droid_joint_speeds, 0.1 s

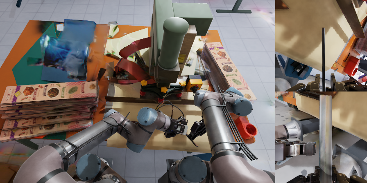R joints -100 -76 -129 -111 120 139, 157 -266 178, -53 60 -60, 8 -67 -74, 26. L joints -125 -78 -141 -20 60 104, 191 -218 183, 8 -66 -74, 52 -61 60, 23. Camera -124 19 1043, 54 0 -84, 2 -100 1

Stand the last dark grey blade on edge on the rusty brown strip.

[0.00, 0.00, 0.00, 0.00, 0.00, 0.00, 1.00, -0.03, -0.06, 0.00, 0.08, 0.01, -0.03, 0.74]
